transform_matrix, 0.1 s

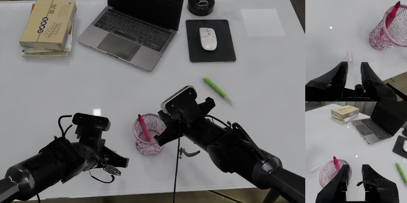R 343 -103 151, 73 40 -56, 52 -85 8, 23. L 276 66 79, 40 -22 -89, -35 -93 7, 23. Camera -5 -23 773, 52 -6 -85, -8 -100 1
right matrix: 0.439 0.523 0.731 0.343 0.351 -0.848 0.396 -0.103 0.827 0.082 -0.556 0.151; gripper: 0.023
left matrix: 0.844 -0.354 0.402 0.276 -0.285 -0.932 -0.222 0.066 0.453 0.073 -0.888 0.079; gripper: 0.023

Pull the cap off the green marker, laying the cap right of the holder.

right matrix: 0.619 0.494 0.610 0.371 0.485 -0.852 0.198 -0.178 0.618 0.174 -0.767 0.132; gripper: 0.032
left matrix: 0.660 -0.545 0.517 0.269 -0.340 -0.830 -0.442 0.040 0.670 0.116 -0.733 0.124; gripper: 0.045
